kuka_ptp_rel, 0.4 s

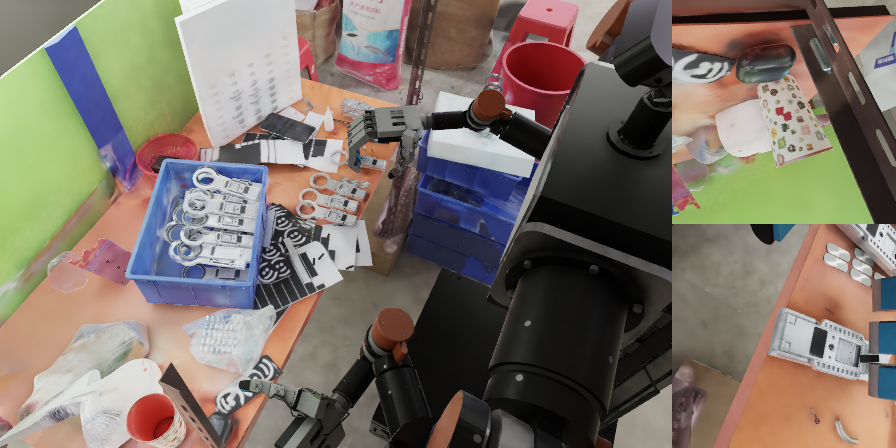R joints 107 -85 -91 -87 -113 -34 125, 456 -258 36, -3 16 -99, -100 6 4, 68, tips -100 -54 142, -119 -140 144, -90 -154 141, -63 -171 138. L joints -96 -87 -40 89 95 -130 31, 386 485 148, 94 2 -33, -13 95 -30, 144, tips -105 35 147, -157 205 127, -127 222 126, -95 234 127. Camera 128 617 1039, 28 -53 -80, -88 -47 0

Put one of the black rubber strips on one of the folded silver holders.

R: PTP_REL {A1 0.02, A2 0.13, A3 -0.14, A4 0.33, A5 0.51, A6 0.24, A7 -0.44}
R: GRIP(69.8)
